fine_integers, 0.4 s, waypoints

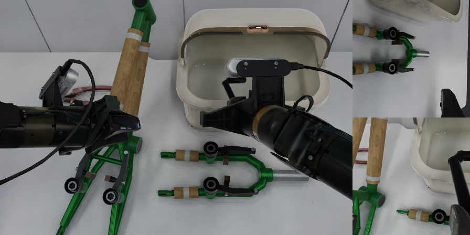R 365 -71 293, 68 28 -68, 19 -96 -20, 10. L 312 113 310, 34 -71 -61, 5 -64 77, 33. Camera -13 -8 852, 54 6 -84, 3 -100 -5
36492,-7084,29251,-26553,-1400,-11038,1013,31194,11267,31027,22458,2374,3753,3275

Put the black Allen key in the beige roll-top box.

43018,-15184,26022,-29089,291,-12043,0,30173,14486,29793,24569,-609,6469,3360
